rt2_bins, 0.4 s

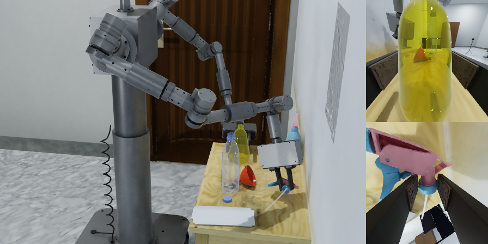R 671 -241 62, 26 -33 -91, 86 -34 37, 30. L 479 65 86, 9 -100 1, -100 -9 0, 71. Base. Camera 584 -1804 931, -17 91 -38, 98 18 0

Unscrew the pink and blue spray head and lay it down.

0 129 130 122 128 128 128 169 128 128 127 129 129 128 0 128 128 128
